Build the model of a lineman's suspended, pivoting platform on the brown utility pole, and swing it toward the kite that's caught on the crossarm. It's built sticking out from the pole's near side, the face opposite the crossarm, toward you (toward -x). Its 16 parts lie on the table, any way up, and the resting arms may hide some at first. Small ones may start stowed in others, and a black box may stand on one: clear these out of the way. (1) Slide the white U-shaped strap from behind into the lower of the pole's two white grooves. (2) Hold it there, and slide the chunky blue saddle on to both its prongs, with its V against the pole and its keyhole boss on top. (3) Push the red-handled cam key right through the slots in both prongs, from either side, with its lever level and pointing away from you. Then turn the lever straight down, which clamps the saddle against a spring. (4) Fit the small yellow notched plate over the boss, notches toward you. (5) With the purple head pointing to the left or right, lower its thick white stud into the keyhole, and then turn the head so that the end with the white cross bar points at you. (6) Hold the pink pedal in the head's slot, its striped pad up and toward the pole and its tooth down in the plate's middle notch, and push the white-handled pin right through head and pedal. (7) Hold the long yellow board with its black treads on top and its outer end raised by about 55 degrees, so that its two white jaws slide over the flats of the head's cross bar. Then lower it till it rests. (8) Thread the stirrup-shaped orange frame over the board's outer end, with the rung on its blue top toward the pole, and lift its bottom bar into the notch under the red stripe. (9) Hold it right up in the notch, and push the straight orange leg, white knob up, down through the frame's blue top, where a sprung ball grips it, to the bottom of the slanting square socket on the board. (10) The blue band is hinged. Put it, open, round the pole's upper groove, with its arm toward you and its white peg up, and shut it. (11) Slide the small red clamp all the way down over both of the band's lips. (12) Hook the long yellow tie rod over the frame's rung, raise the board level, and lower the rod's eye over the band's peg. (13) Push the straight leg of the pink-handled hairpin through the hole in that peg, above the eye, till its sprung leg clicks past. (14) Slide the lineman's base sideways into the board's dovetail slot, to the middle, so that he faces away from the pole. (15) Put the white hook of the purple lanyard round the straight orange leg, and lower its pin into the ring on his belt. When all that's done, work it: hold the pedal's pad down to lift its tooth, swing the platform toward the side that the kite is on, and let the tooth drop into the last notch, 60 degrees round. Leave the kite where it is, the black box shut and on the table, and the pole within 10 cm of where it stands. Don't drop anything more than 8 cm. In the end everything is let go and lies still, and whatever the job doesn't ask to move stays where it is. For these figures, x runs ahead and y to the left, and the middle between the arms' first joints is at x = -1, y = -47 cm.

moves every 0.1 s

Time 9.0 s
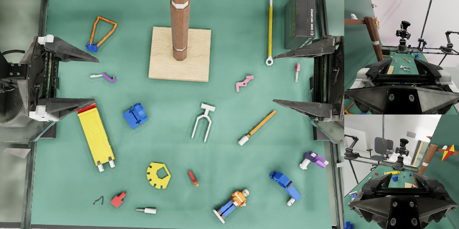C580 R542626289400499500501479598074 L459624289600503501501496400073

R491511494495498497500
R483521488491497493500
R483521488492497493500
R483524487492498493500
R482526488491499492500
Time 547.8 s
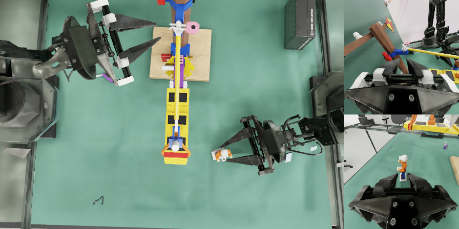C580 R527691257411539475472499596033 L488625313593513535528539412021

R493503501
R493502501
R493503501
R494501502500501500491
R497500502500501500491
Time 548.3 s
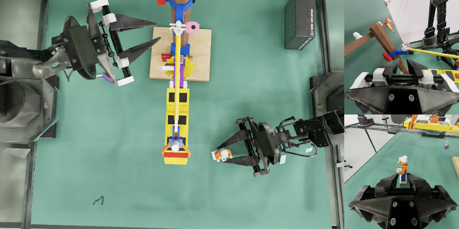C580 R525693256411539475472499596027 L488625313593513535528539412021

R498500503500501500495
R499500503
R499499503
R499500503
R499499503500501501495
R500500501500500500495
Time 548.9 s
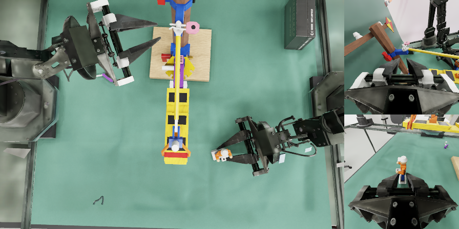C580 R524693257411539475473499596022 L488625313593513535528539412021

R500500501
hold
hold
hold
R500499499500500500489
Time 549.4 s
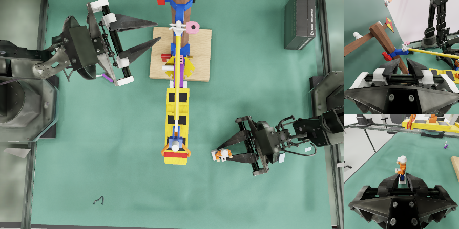C580 R524693257411539475473499596018 L488625313593513535528539412021

R500499499500500500489
R500500500500500500494
hold
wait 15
R500490500 L494510491500502499500
R500479500 L487520483500503498500
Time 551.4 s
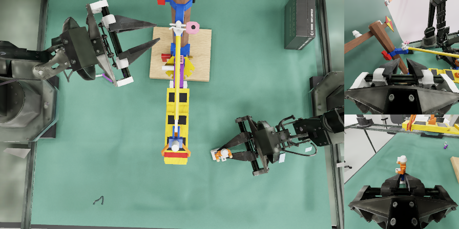C580 R524691257411539475473500596010 L487627313593512535529538412021

R501478501 L486523480500503498500
R499477508501502499500 L486525476501505499500
R497475515501505499500 L485528476500505499500
R496477519500506499500 L486528478500505499500
R494477522500507499500 L487531476500506500500
